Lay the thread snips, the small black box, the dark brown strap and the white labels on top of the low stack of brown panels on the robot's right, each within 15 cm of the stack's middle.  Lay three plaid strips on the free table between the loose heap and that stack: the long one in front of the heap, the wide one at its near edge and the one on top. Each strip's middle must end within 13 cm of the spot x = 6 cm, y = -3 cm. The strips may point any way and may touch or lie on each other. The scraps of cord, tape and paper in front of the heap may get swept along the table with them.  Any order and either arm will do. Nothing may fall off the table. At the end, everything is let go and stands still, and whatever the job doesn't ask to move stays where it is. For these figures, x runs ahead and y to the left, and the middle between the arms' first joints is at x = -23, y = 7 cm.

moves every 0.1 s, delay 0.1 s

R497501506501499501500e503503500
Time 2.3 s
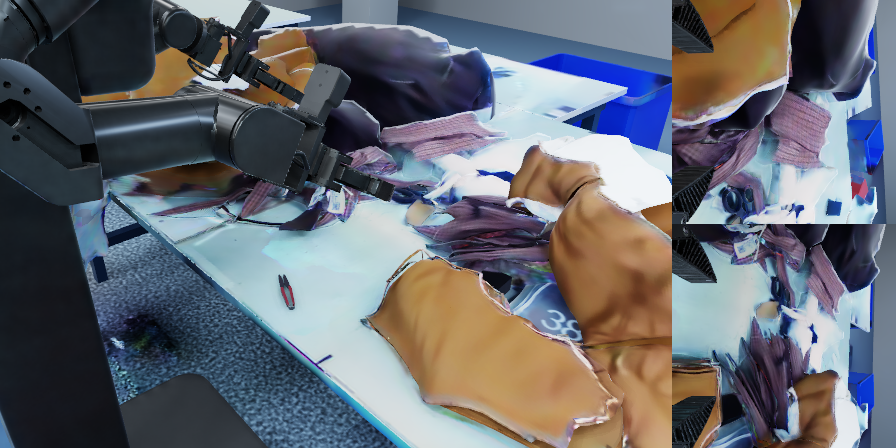C530 R514609468555555563575501434105e426542368 L478612587569558543553500415105e371574509

R488504522502494503500e513510500
R475508543502488505500e528519500
R462510558502483507500e542525502
R450513563501477507500e553528504
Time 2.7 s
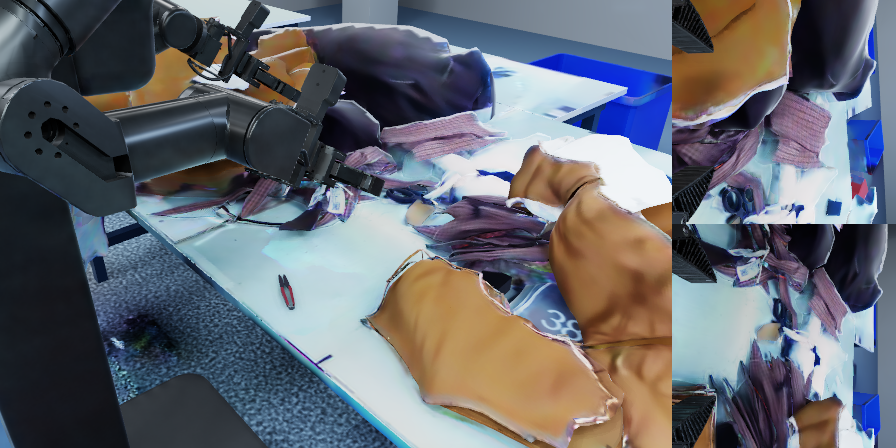C530 R507612480544557570582506443105e434546369 L478612587569558543553500415105e371574509

R441518556498473506500e563526507
R437525539493471505500e569520509
R441534515487470502500e573513511
R453542490482471498500e573504512
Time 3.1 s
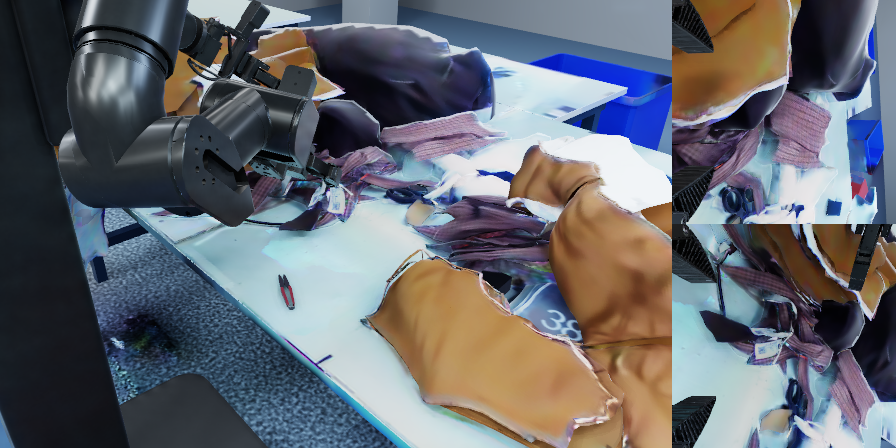C530 R483621498510565576596512477105e459555371 L478612587569558543553500415105e371574509

R472547467479473495500e569495512
R492547450478477493500e562487510
R509543441478482492500e553483508
R519535441480487492500e542482507
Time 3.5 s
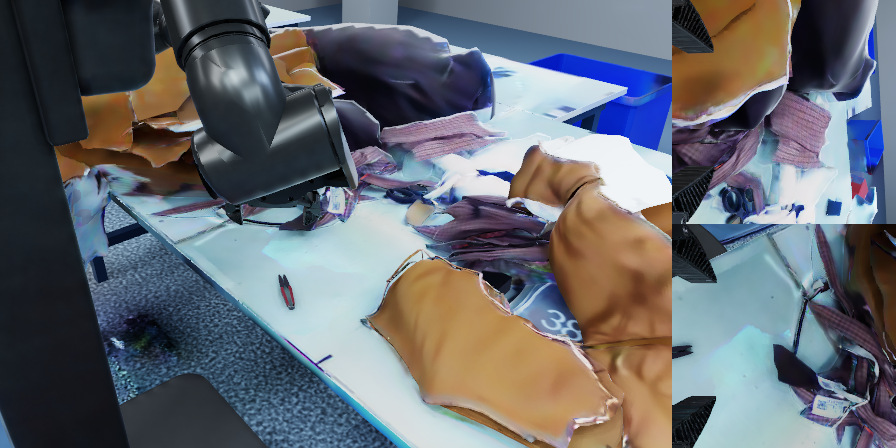C530 R473640483491585552599505509105e485553375 L478612587569558543553500415105e371574509

R521524451484491493500e530485505
R515513469490495496500e517490503
R507504488496498498500e507496501
R502501497
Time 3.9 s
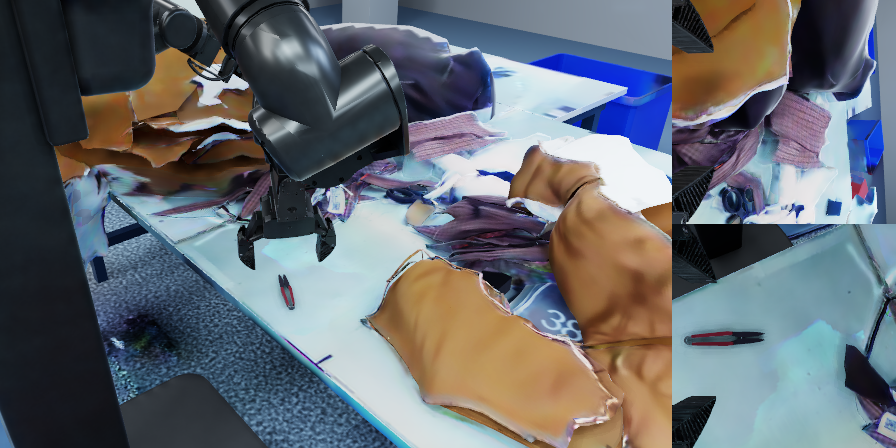C530 R479649467493594534598500520105e496548376 L478612587569558543553500415105e371574509

hold
hold
hold
R499511503500499500460
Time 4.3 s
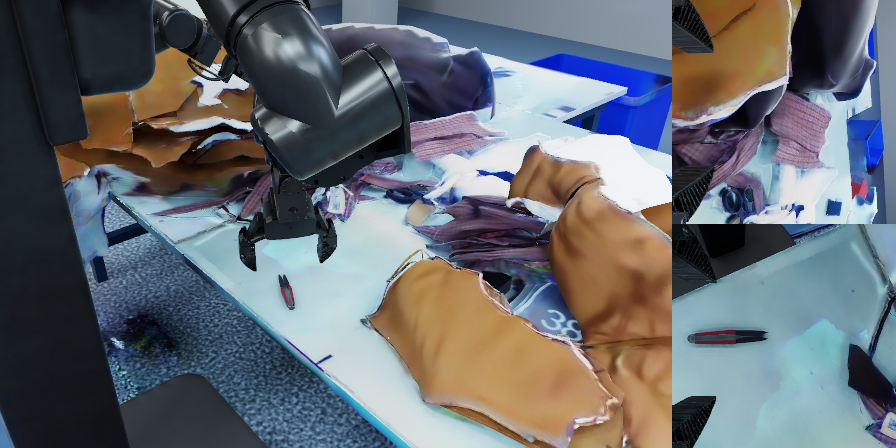C530 R479649466493594534598500520105e497548377 L478612587569558543553500415105e371574509

R498521507500499500460
R497524506500500501460
R498522505500500501460
R499521503500500500475
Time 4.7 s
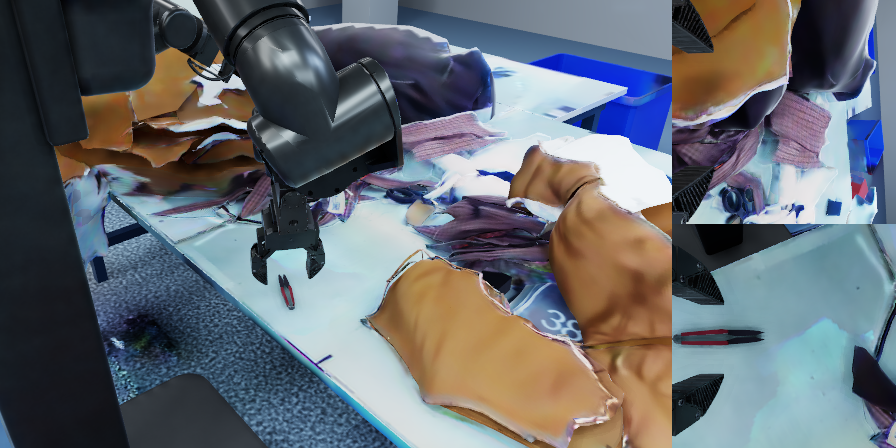C530 R479656468493594534598500521065e495551380 L478612587569558543553500415105e371574509

R498520504500500500486
R498512502499500501460
R499504501500500500460
R500500500500500500462
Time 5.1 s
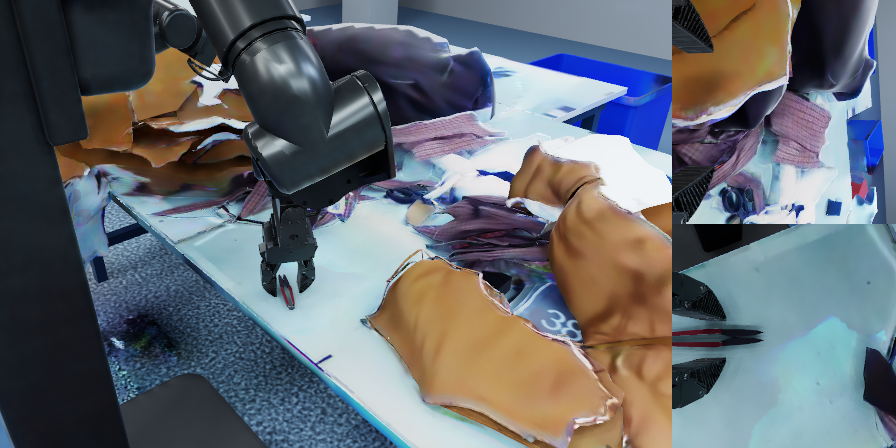C530 R479662470493594534598500521029e494554382 L478612587569558543553500415105e371574509

R499501499500500500480
R499501499500500500486
R499501499500500500486
R502485497500500500486
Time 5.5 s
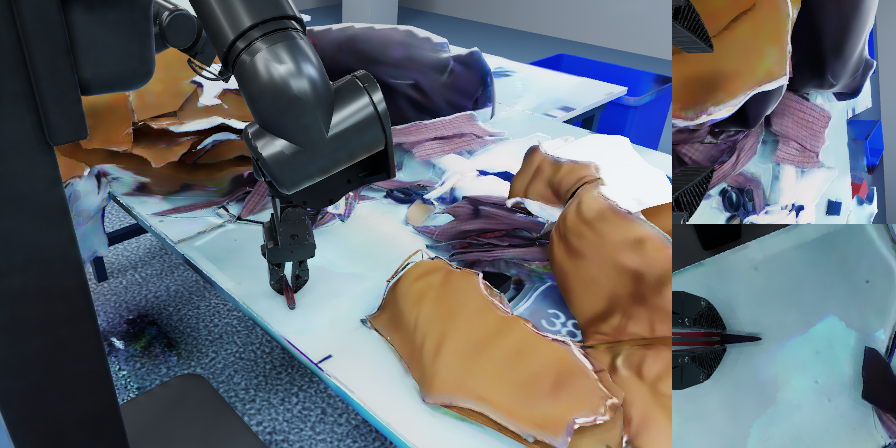C530 R479662470493594534598500521015e494554382 L478612587569558543553500415105e371574509

R505469495
R510462499
R510463500
R506478500
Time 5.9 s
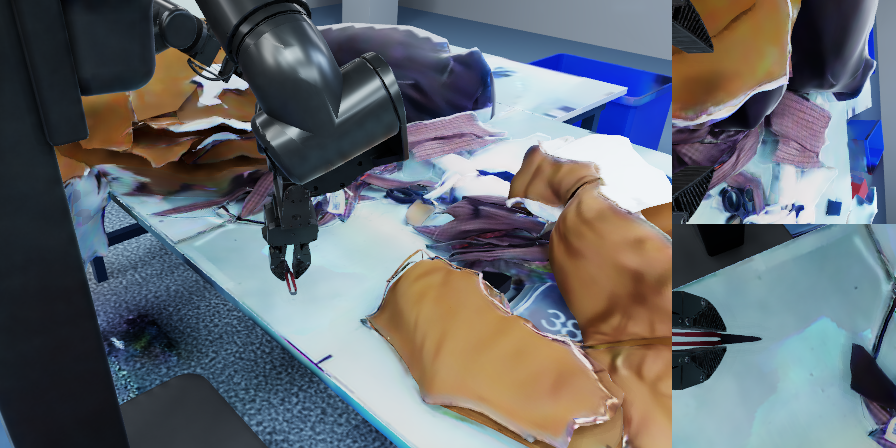C530 R480651468492594533598500521015e497550379 L478612587569558543553500415105e371574509

R504493501
hold
hold
hold
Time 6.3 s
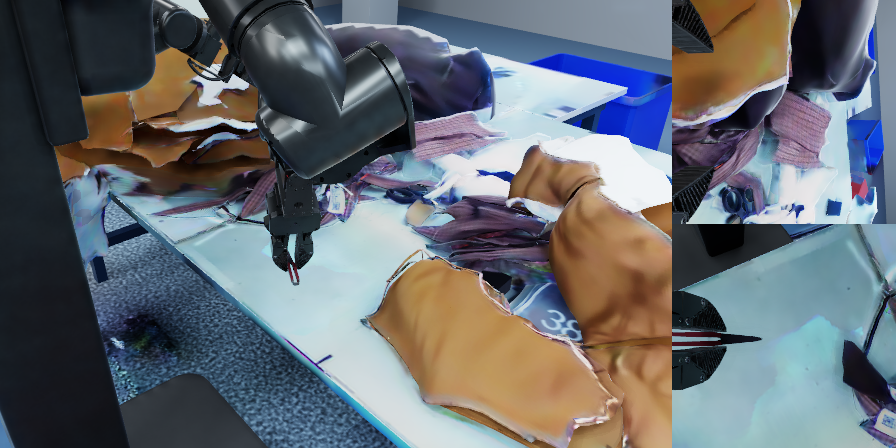C530 R481648468493594534598500521015e498547377 L478612587569558543553500415105e371574509

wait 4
R513496496
R526493491
R534492488
R534493488
R535493487
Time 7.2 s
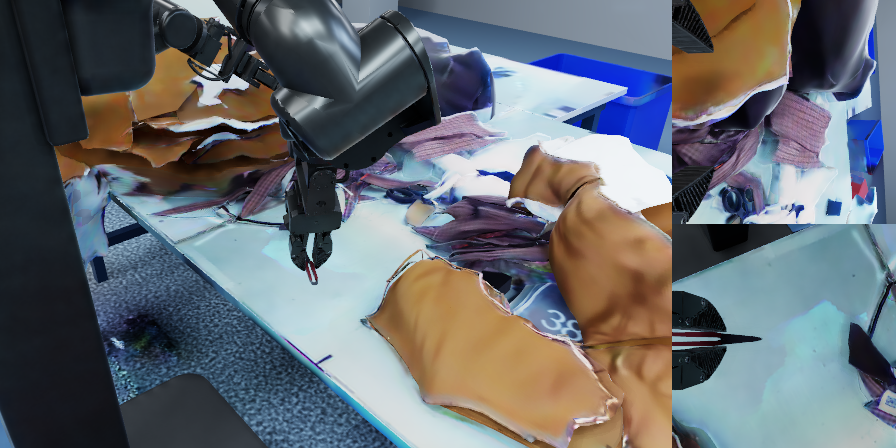C530 R492645464492594534598500521015e503539374 L478612587569558543553500415105e371574509

R535493487
R535493487
R534492487
R535492487
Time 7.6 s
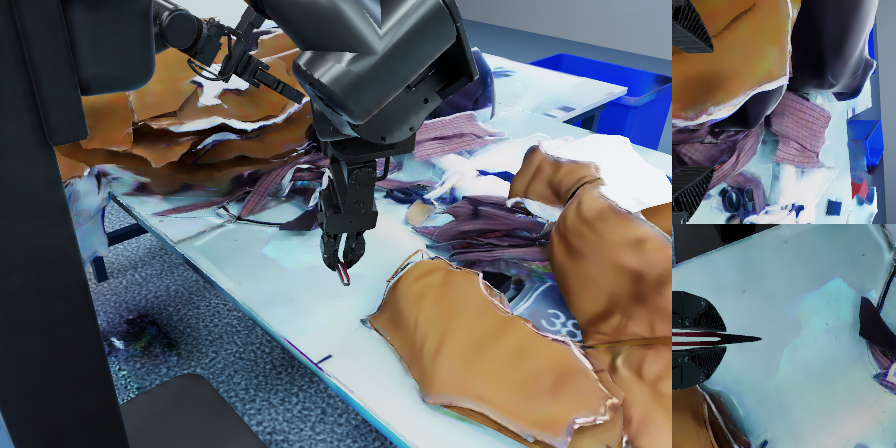C530 R504642459492594534598500521015e507531372 L478612587569558543553500415105e371574509

R535493487
R534494486
R534494485
R534496483500506500490
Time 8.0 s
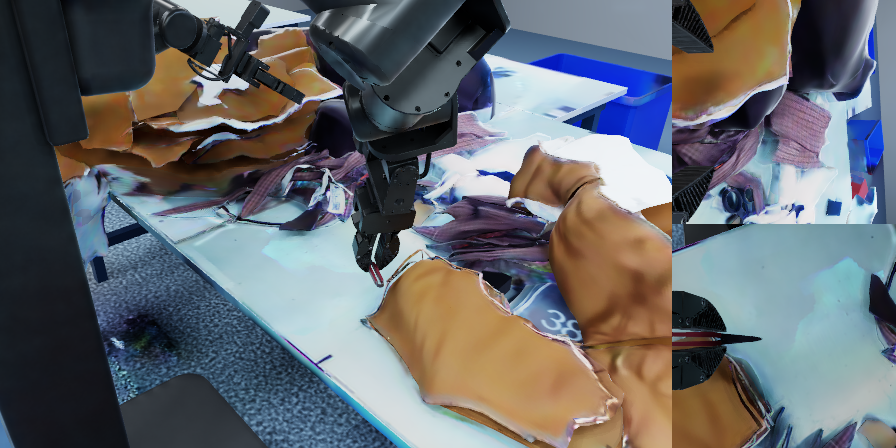C530 R517639454492594534598500521015e510522370 L478612587569558543553500415105e371574509

R533498481500511500490
R532500478500514499490
R530501478501516500490
R529502476501516500490
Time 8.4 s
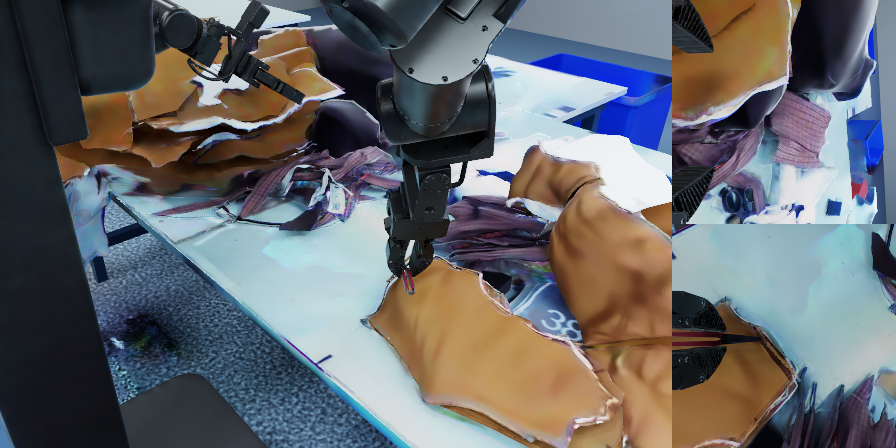C530 R529637447498593537600500505015e512515369 L478612587569558543553500415105e371574509

R530502475501516500490
R529502475501515500490
R529503475500515499490
R527504474500516500490
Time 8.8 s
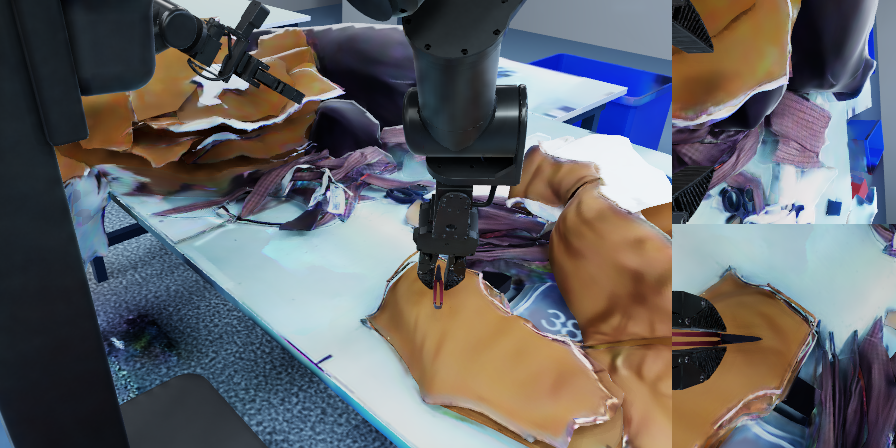C530 R542637439507592539598500481015e513509369 L478612587569558543553500415105e371574509

R527503475501516501490
R528503474501516500490
R528503474500516500490
R527503474500515500490
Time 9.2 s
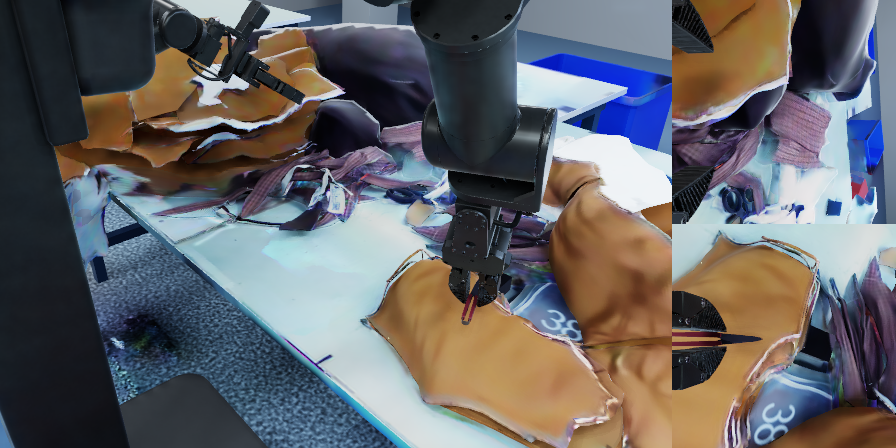C530 R554638428516591538590502456015e513507369 L478612587569558543553500415105e371574509

R529502476501515500490
R528503475501516500490
R527503476501516500490
R526504477501516500490
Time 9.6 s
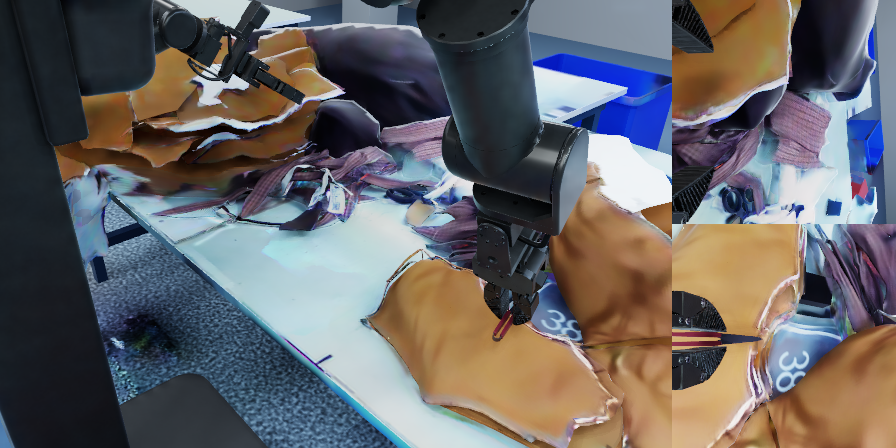C530 R565638420524590536579503439015e513508369 L478612587569558543553500415105e371574509

R526503478502515500490
R517502488501509500490
R514506491500505500490
R513510492501504500490
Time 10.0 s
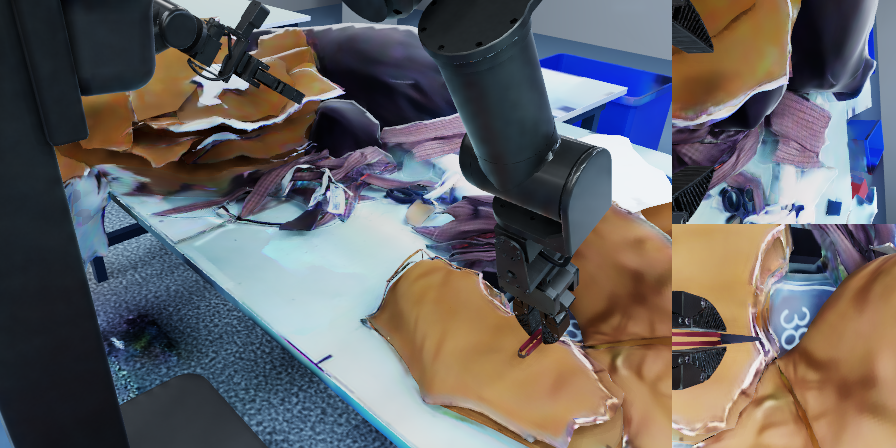C530 R574640412529590532568504427015e512511369 L478612587569558543553500415105e371574509

R512510491501504500490
R508506495
R506506497
R505507497
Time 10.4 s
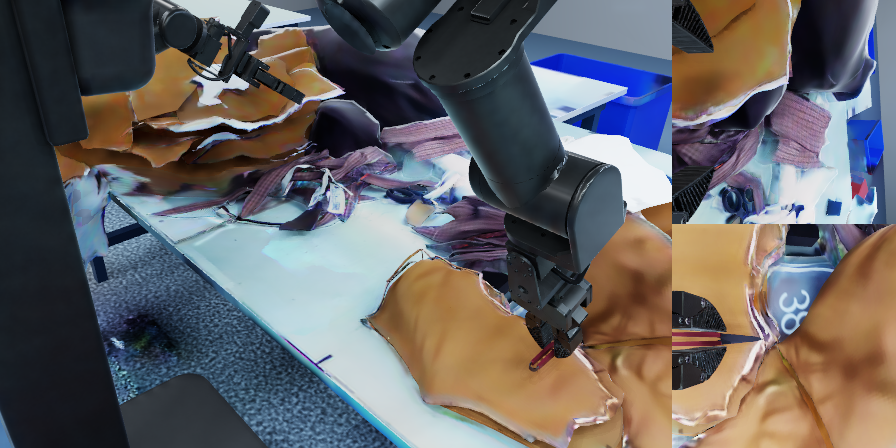C530 R577643409531590532565505424015e511516369 L478612587569558543553500415105e371574509

R504508497
R504507498
R504506498
R504506498
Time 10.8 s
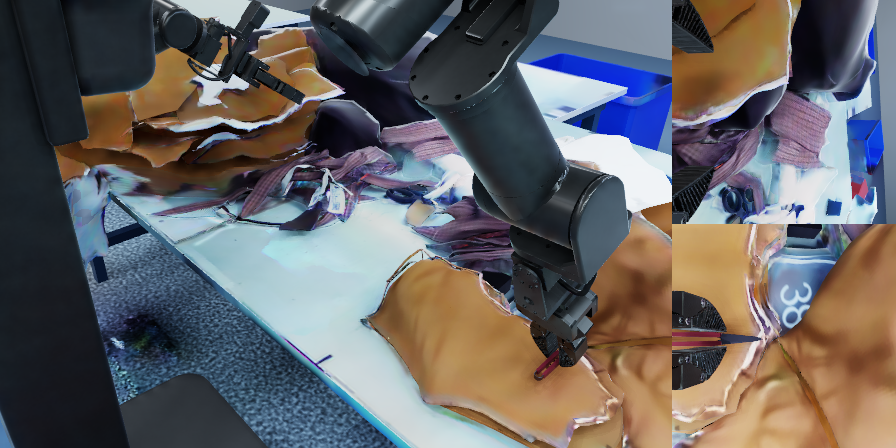C530 R579646408531590532565505424015e510520369 L478612587569558543553500415105e371574509

R504506498
R502504499500500500519
R500501500500500500519
R499501500500500500516
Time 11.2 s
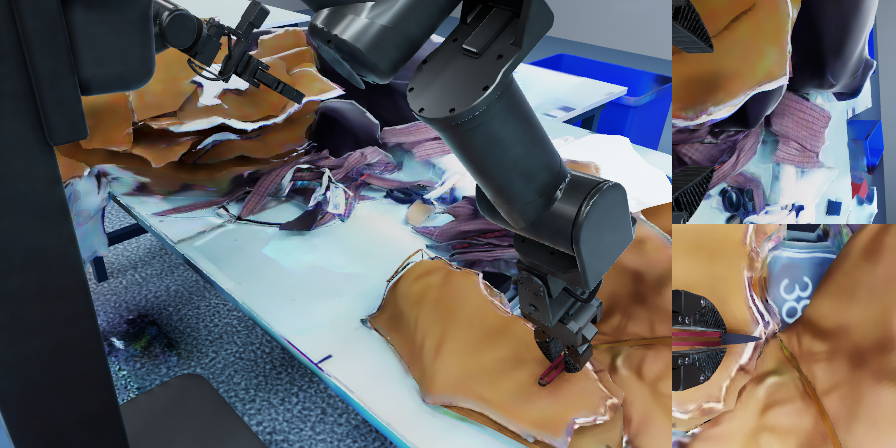C530 R580647407531590532565504424021e510523370 L478612587569558543553500415105e371574509

R499501500500500500507
hold
hold
hold
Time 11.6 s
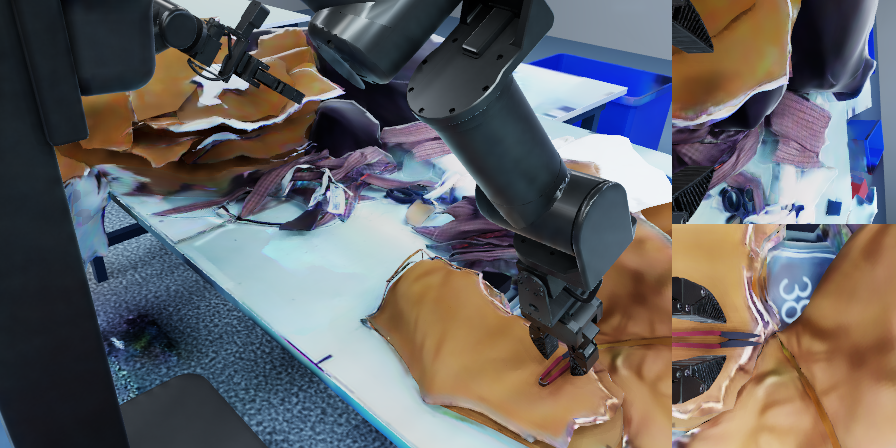C530 R580647407531590532565504424033e510521370 L478612587569558543553500415105e371574509

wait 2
R498485503
R497469506
R497473517498498501508
R492487527496496502507
R490493536497496503512
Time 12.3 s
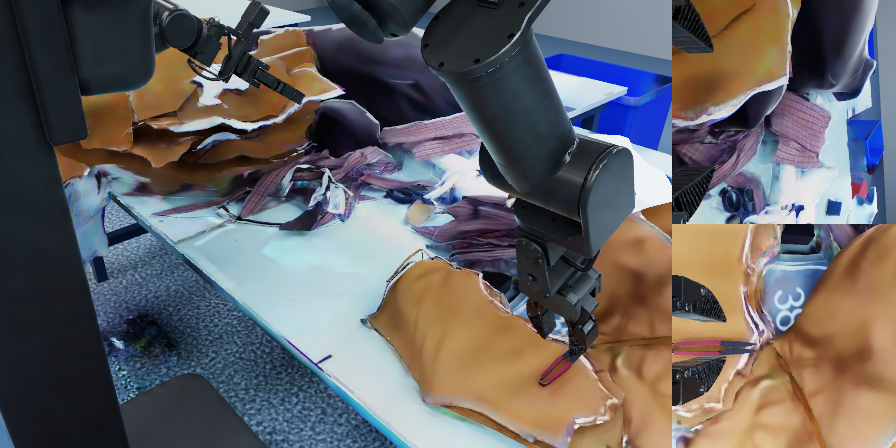C530 R578640411529591529565503424036e512514369 L478612587569558543553500415105e371574509

R492493538498497502509
R493493538498497501512
R492494537498497502509
R493494538498497502512
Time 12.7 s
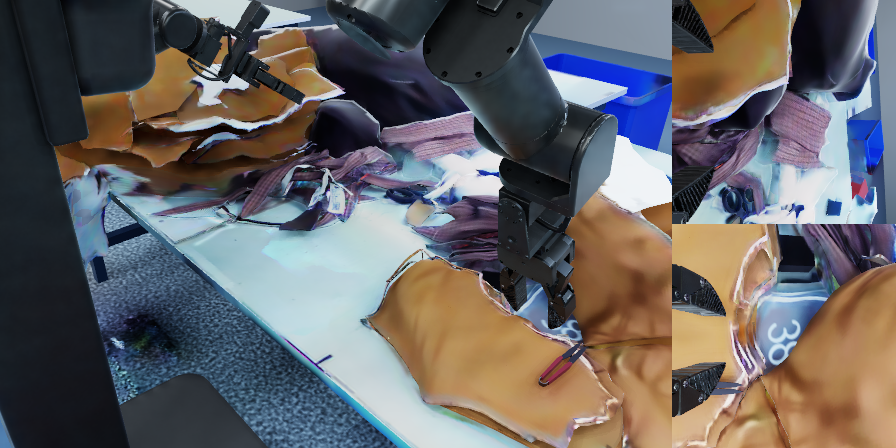C530 R573638425523594524569502427051e513518372 L478612587569558543553500415105e371574509

R494493539498497502509
R494493539498497502512
R495494539498497501508
R496497539498497501510
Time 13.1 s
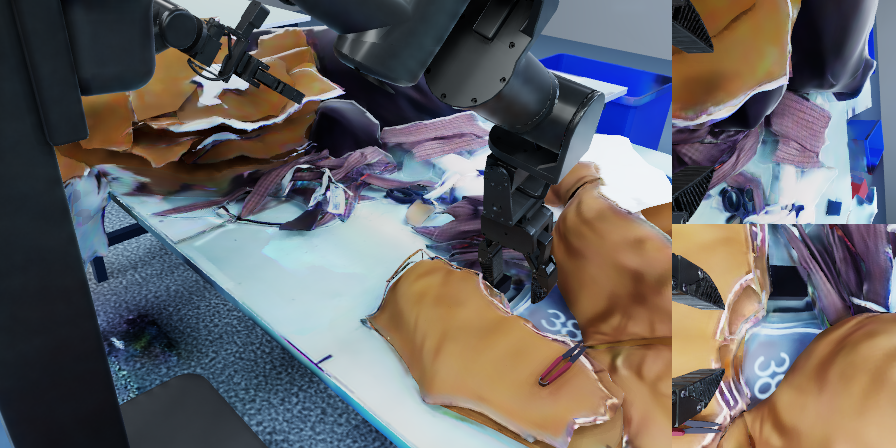C530 R569637437520596521571500430062e514526377 L478612587569558543553500415105e371574509

R496499539498498502506
R500502537
R503504536
R502503521
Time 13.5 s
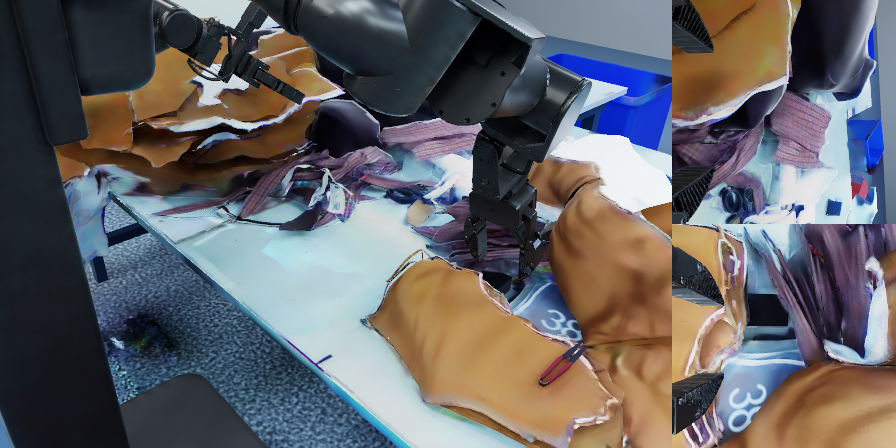C530 R568638452518597518573500432069e516535386 L478612587569558543553500415105e371574509

R502503518
R504505517
R501505521
R502502513
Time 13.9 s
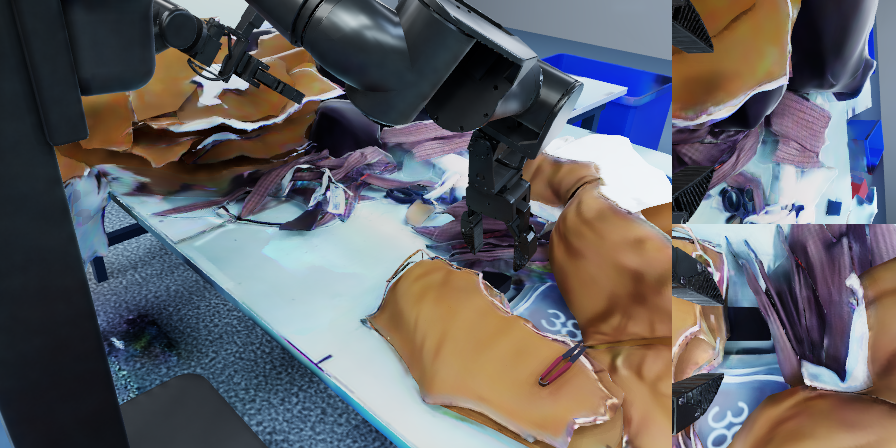C530 R568640460517597519573500432069e517539393 L478612587569558543553500415105e371574509

R503502510
R503502508
R501502509
R501502508
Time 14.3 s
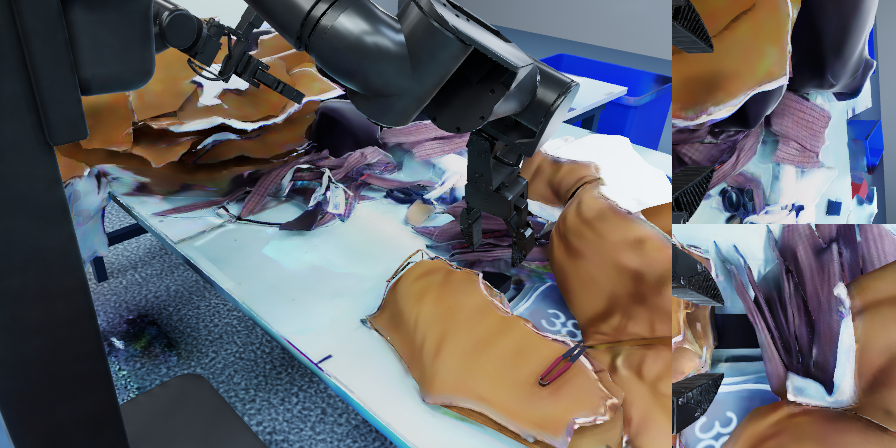C530 R569641464518597519573500432069e517542397 L478612587569558543553500415105e371574509

R501502507
R501502507
R502502507
R501501505
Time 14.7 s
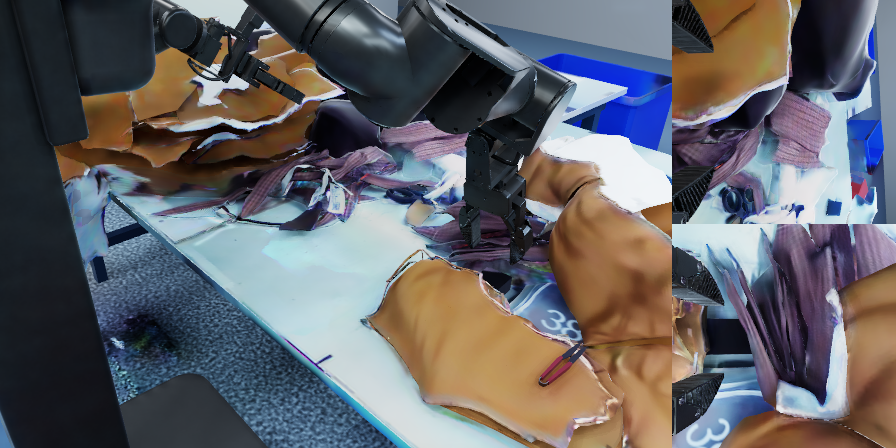C530 R569642468518597519573500432069e518543400 L478612587569558543553500415105e371574509

hold
hold
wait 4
R500512499
R500524498
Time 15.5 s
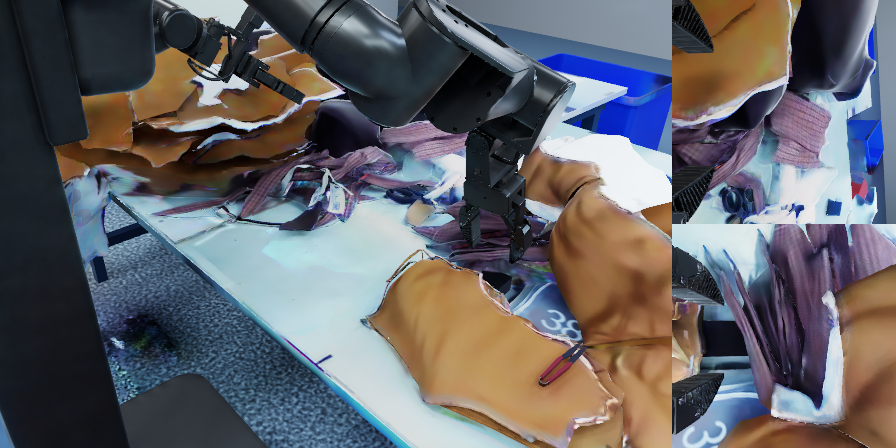C530 R570643468518597519573500432069e518543401 L478612587569558543553500415105e371574509

R497528498
R497526498
R498524498
R499524499
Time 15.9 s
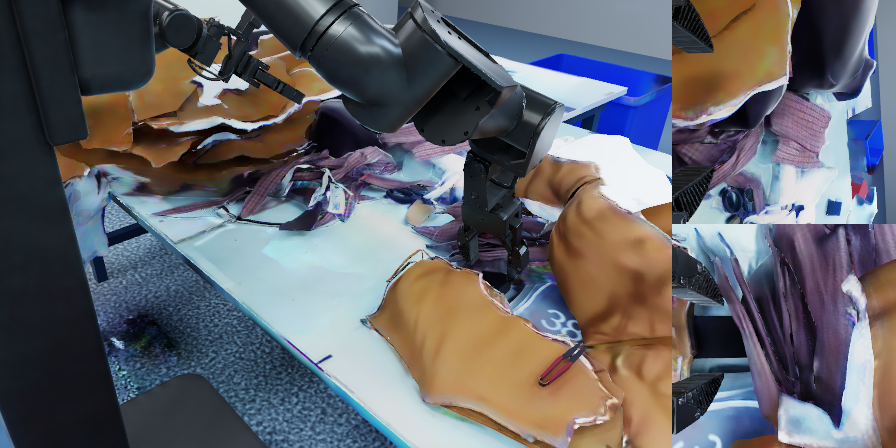C530 R570653468518597519573500432069e516547405 L478612587569558543553500415105e371574509

R499522500
R499521500
R500512500500499500460
R500503500500499500460
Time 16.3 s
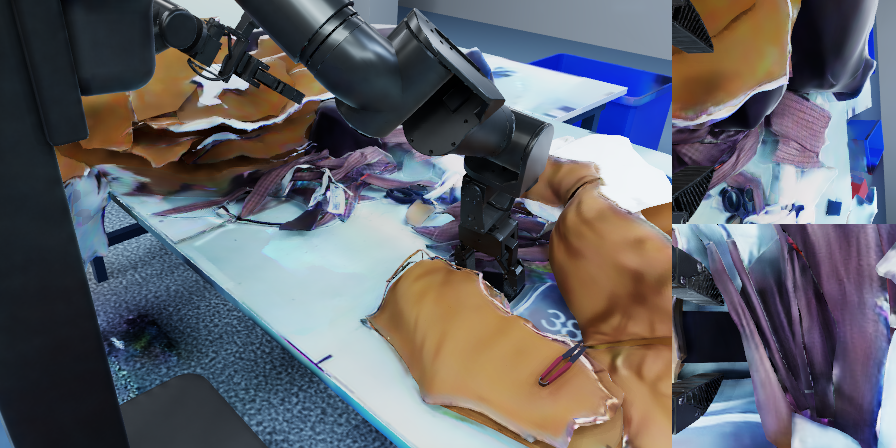C530 R569662467517597519573500432065e515549409 L478612587569558543553500415105e371574509

R502499501501500499460
R501499500501500499460
R501499499500500500460
R501499500500500500460
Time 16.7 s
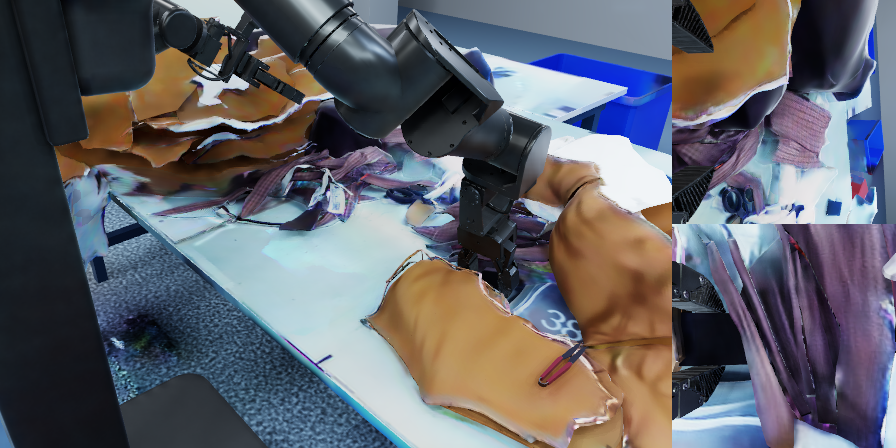C530 R569662467518597519574500432051e514550407 L478612587569558543553500415105e371574509

R502496502506500495490
R502494504512500490490
R501496499511500490490
R501497501509500492490
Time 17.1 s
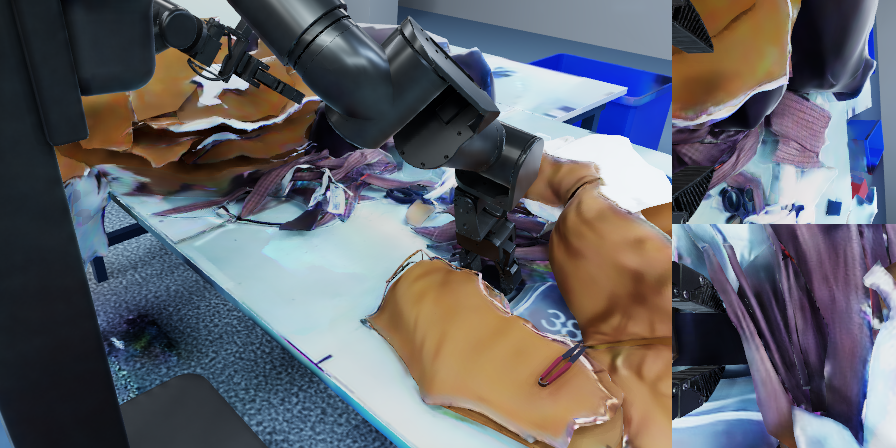C530 R571660469527592529574500432051e512550401 L478612587569558543553500415105e371574509

R505493506505500495490
R508490507
R506471505
R502455501
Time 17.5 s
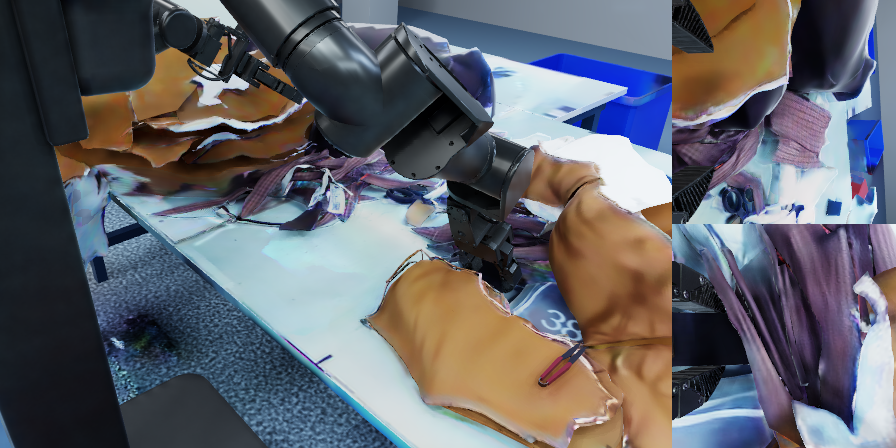C530 R572657470531589534573500432051e510549396 L478612587569558543553500415105e371574509

R499454495
R494460493
R494478494
R499493498
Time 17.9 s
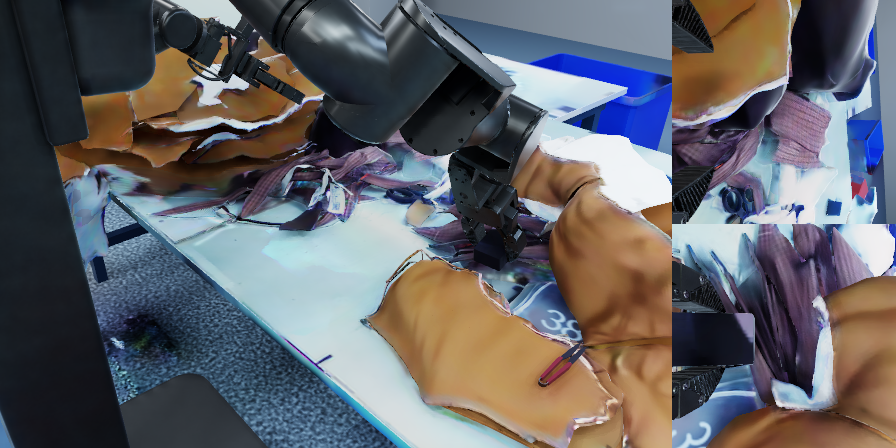C530 R571641469532588535573500432051e512542387 L478612587569558543553500415105e371574509

hold
hold
hold
R496495488
R493490475
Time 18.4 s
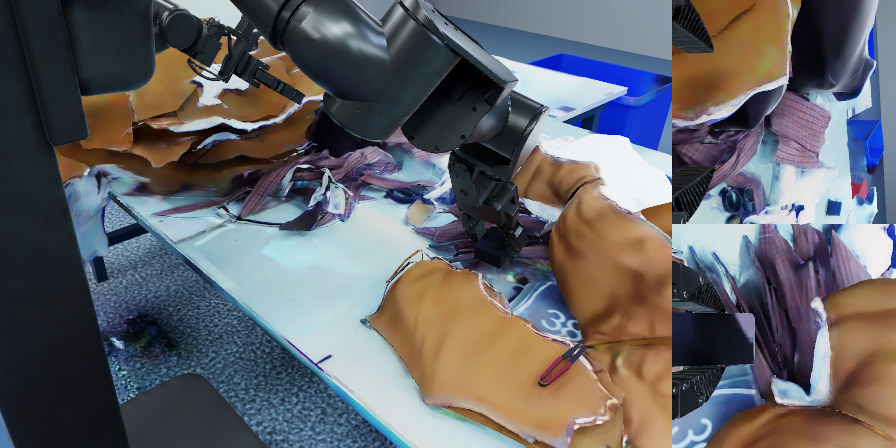C530 R570640468532588535573500432051e512540385 L478612587569558543553500415105e371574509

R495490466
R494492466499501501490
R494497465498502503490
R497500465498502503490
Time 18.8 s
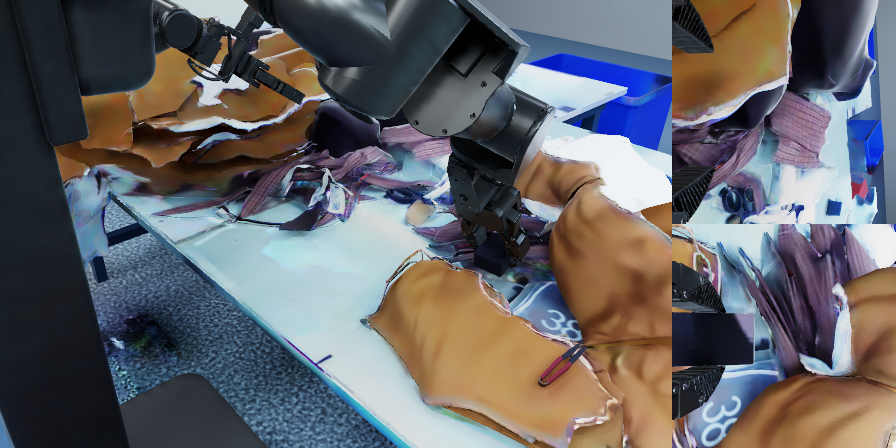C530 R568636455531589534573501431051e511531376 L478612587569558543553500415105e371574509

R499502465498502503490
R499502464498502503490
R500502463498503504490
R500503462497503504490
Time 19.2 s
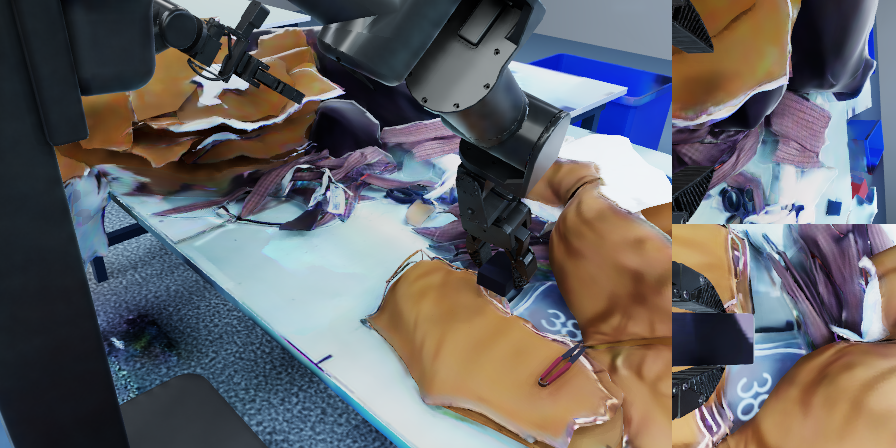C530 R566637440527591531570504429051e511522371 L478612587569558543553500415105e371574509

R502505464498503503490
R502506466498503503490
R501505477498502502490
R503508483
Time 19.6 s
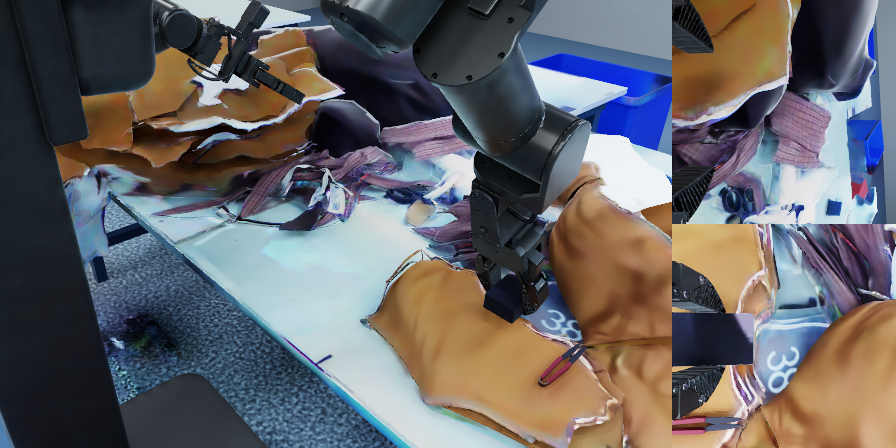C530 R567638429524593528567505426051e511516369 L478612587569558543553500415105e371574509

R504511485
R503513484
R501508491
R502507493
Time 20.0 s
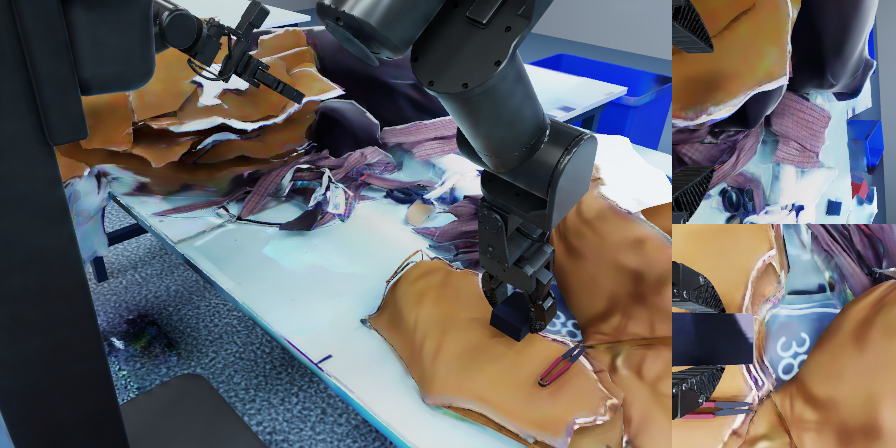C530 R568642423524593528567505426051e511518369 L478612587569558543553500415105e371574509

R503507494
R502507495
R502506496
R502506496
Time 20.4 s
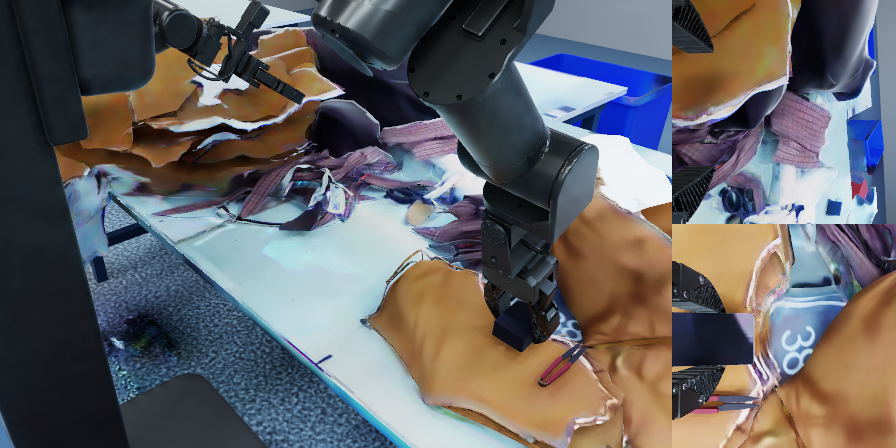C530 R569644421524593528567505426051e510520369 L478612587569558543553500415105e371574509

R502506495
R502506496
R501503498500500500514
R500501499500500500513
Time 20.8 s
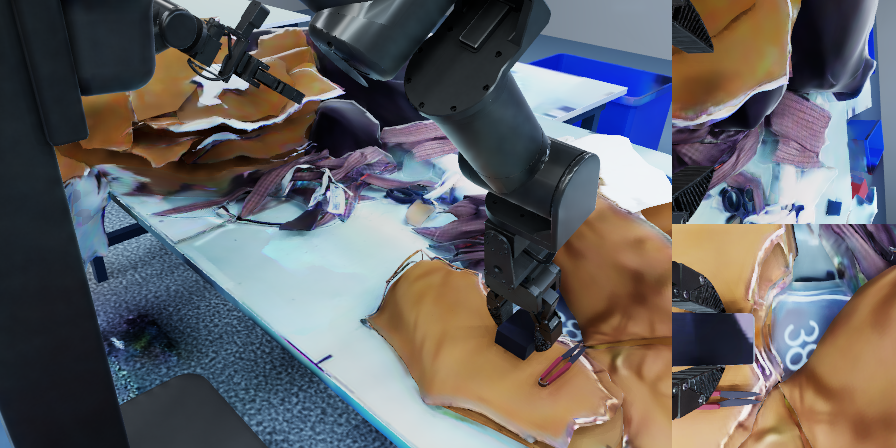C530 R570647420524593528567505426051e510522370 L478612587569558543553500415105e371574509

R500500499500500500511
R500500499500500500505
hold
hold
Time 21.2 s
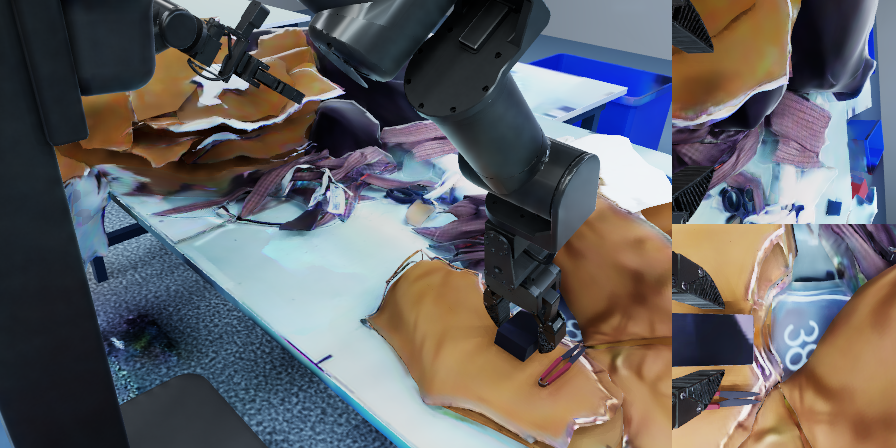C530 R570647420524593528567505426062e510521370 L478612587569558543553500415105e371574509

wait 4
R498483500
R496466500
R490471511
R479487519499497499500
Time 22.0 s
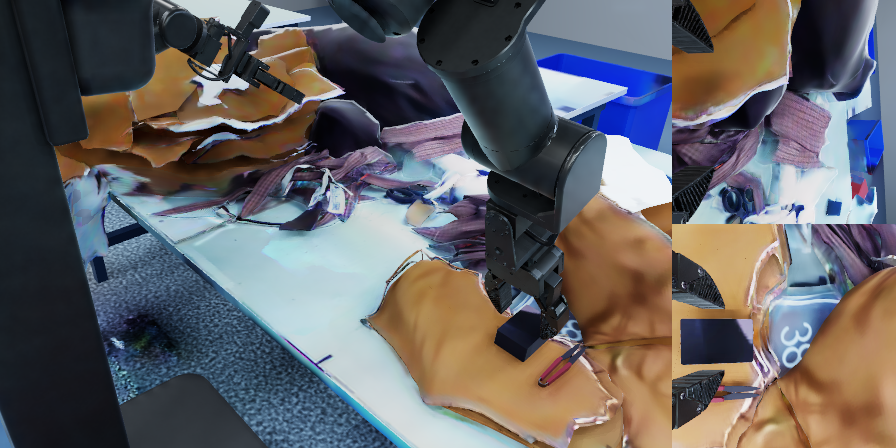C530 R569638420525593528566505425063e512513369 L478612587569558543553500415105e371574509

R471498526501496499500
R473501526501497499500
R472502526500497500500
R473501528501497499500
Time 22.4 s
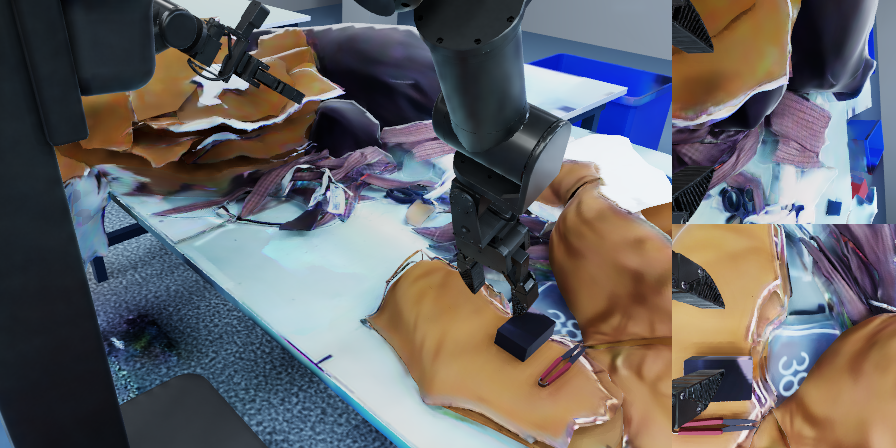C530 R559637429526592528569503428063e513509369 L478612587569558543553500415105e371574509

R474500530502497499500
R473501529501498499500
R474501528501498499500
R474501530502497499500
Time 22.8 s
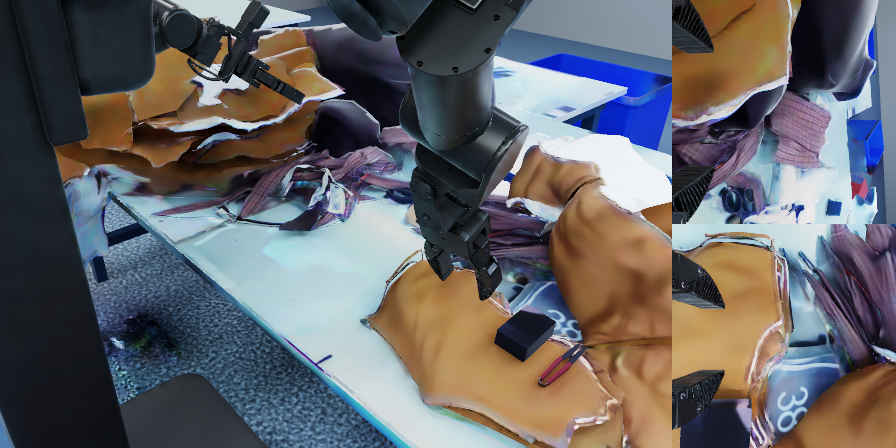C530 R548637441527592530571502430063e511515368 L478612587569558543553500415105e371574509

R474501529501497499500
R473501529501497499500
R475500530502498499500
R475500529502498499500
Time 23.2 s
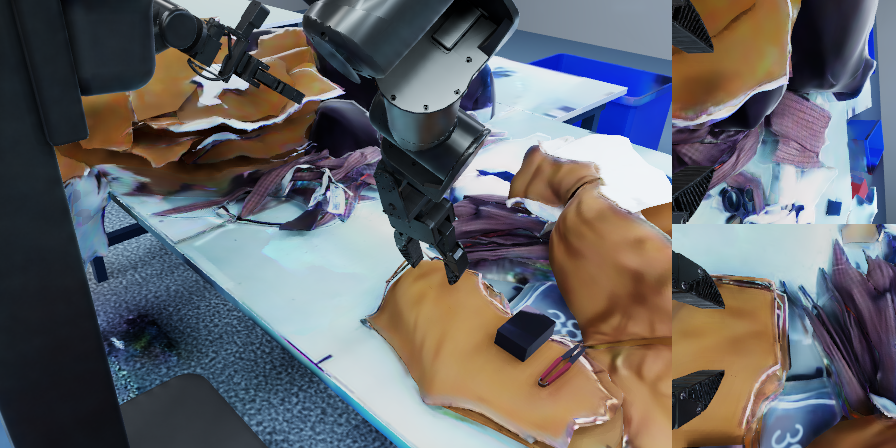C530 R540638450528591531574500432063e508522369 L478612587569558543553500415105e371574509

R475500529502497499505
R474500529501497499505
R475501530
R475501531502498499500
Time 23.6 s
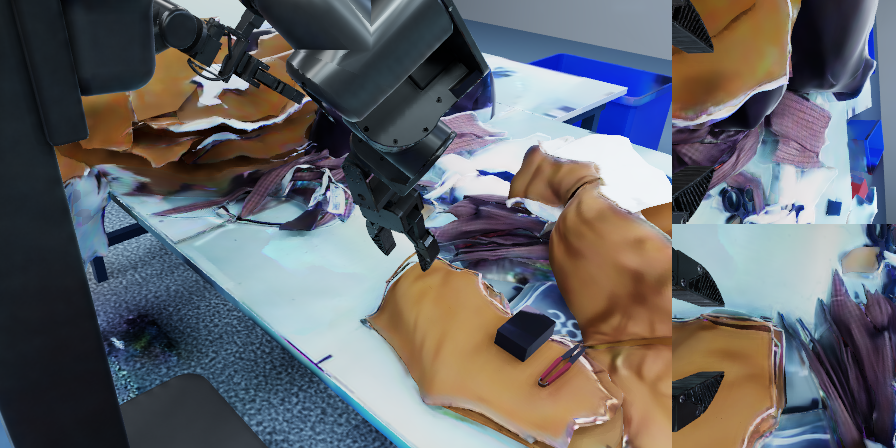C530 R530639460528590532575499434066e505532371 L478612587569558543553500415105e371574509

R477501531502497499500
R476503530501497501500
R478503532501497500500
R480503531
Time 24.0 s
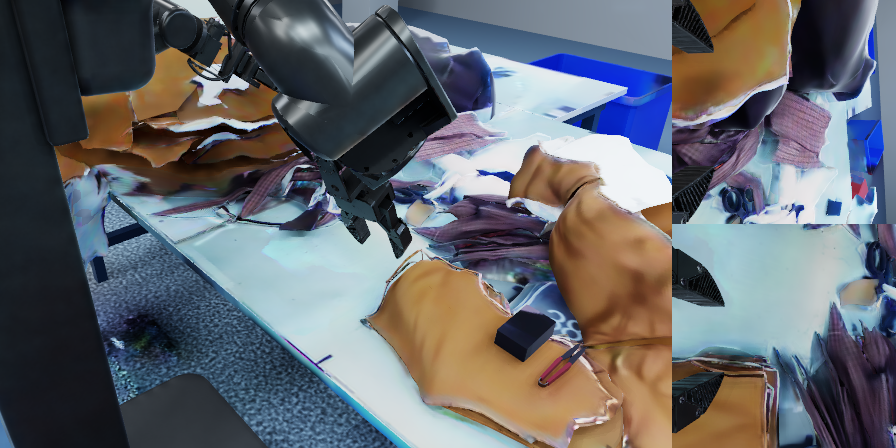C530 R520640471528590534578500437067e501543376 L478612587569558543553500415105e371574509

R479504530501498500500
R479504530501497500500
R479504530
R479504530500498500500
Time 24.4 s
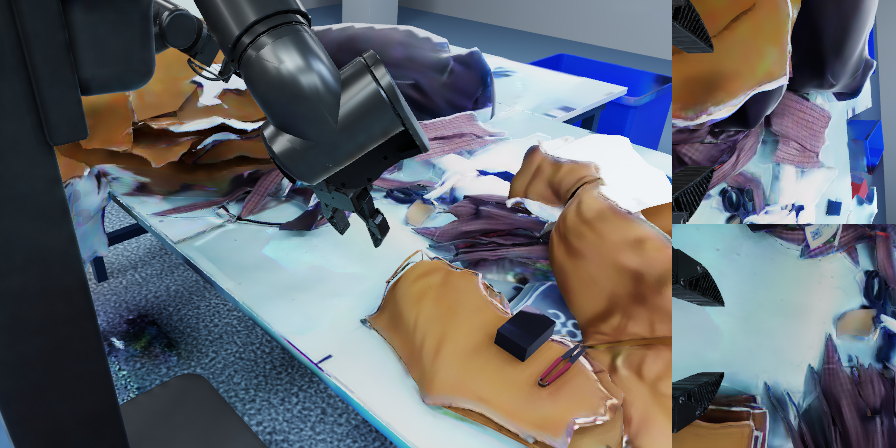C530 R512643483527590535580500439067e498552384 L478612587569558543553500415105e371574509

R479504530500497500500
R480504530
R480504530501498500500
R479504530501497501500
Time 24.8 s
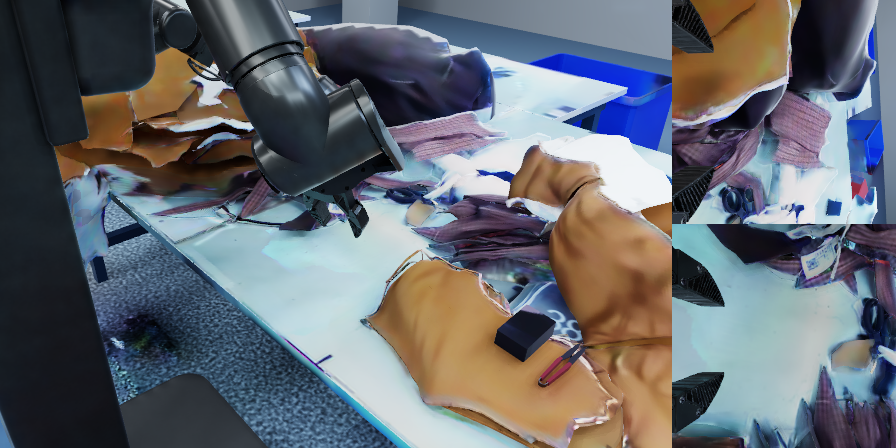C530 R503645494526590536581500442067e494561394 L478612587569558543553500415105e371574509

R479504529500497500500
R480504529
R478504530500498500500
R480504529500497500500
